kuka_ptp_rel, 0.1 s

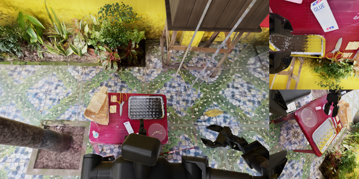R joints -23 -120 80 -109 -63 -36 36, 266 -434 244, 43 61 -67, 82 -58 0, 82. L joints -8 6 -78 -97 82 -80 45, 370 -21 97, 83 3 -56, 56 2 83, 34. Camera -11 40 1398, 46 0 -89, 2 -100 1

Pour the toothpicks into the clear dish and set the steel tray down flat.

R: GRIP(82.1)
L: GRIP(35.3)
